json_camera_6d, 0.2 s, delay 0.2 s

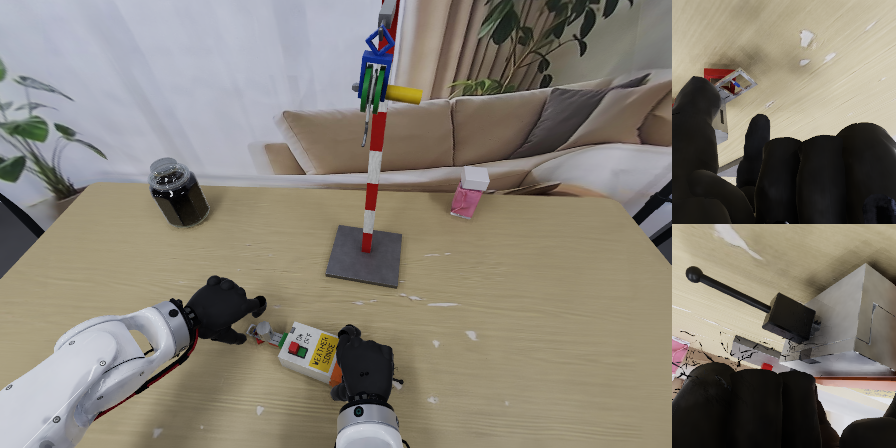R 43 255 560, -27 34 90, -33 85 -42, 75, tips -18 -83 212, 1 -189 207, -4 -128 129, 4 -129 100, 23 -132 101. L -173 195 593, 31 72 62, 35 -70 63, 35, tips -19 137 197, -6 175 189, -21 139 96, -6 135 87, 10 128 81. Camera 621, -1 -68 -74
{"right": {"position": [0.043, 0.255, 0.560], "rotation": [0.905, 0.409, 0.116, -0.328, 0.846, -0.421], "gripper": 0.075, "thumb": [-0.018, -0.083, 0.212], "index": [0.001, -0.189, 0.207], "middle": [-0.004, -0.128, 0.129], "ring": [0.004, -0.129, 0.100], "little": [0.023, -0.132, 0.101]}, "left": {"position": [-0.173, 0.195, 0.593], "rotation": [-0.883, -0.027, 0.469, 0.353, -0.696, 0.625], "gripper": 0.035, "thumb": [-0.019, 0.137, 0.197], "index": [-0.006, 0.175, 0.189], "middle": [-0.021, 0.139, 0.096], "ring": [-0.006, 0.135, 0.087], "little": [0.010, 0.128, 0.081]}}

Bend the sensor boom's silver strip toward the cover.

{"right": {"position": [0.043, 0.255, 0.560], "rotation": [0.905, 0.409, 0.116, -0.328, 0.846, -0.421], "gripper": 0.032, "thumb": [-0.018, -0.084, 0.212], "index": [0.001, -0.190, 0.207], "middle": [-0.004, -0.128, 0.129], "ring": [0.004, -0.129, 0.100], "little": [0.023, -0.132, 0.101]}, "left": {"position": [-0.174, 0.209, 0.610], "rotation": [-0.882, -0.025, 0.470, 0.354, -0.694, 0.627], "gripper": 0.034, "thumb": [-0.019, 0.137, 0.197], "index": [-0.006, 0.175, 0.189], "middle": [-0.021, 0.139, 0.096], "ring": [-0.006, 0.135, 0.087], "little": [0.010, 0.128, 0.081]}}
